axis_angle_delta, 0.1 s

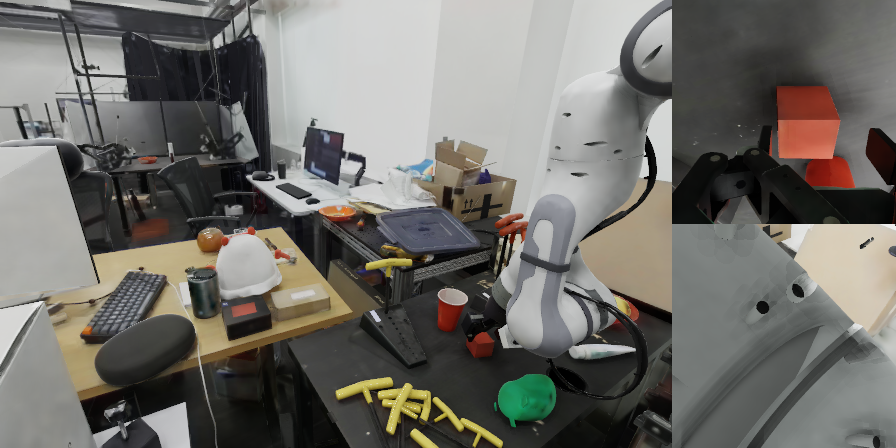R 509 -102 66, 32 -22 -92, 57 82 0, 71. Camera 251 600 611, 71 -61 -36, -65 -76 1

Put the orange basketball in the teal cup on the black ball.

position: -4.5 -3.5 6.0; rotation: 0.04 0.37 0.93 7.5; gripper: 7.0
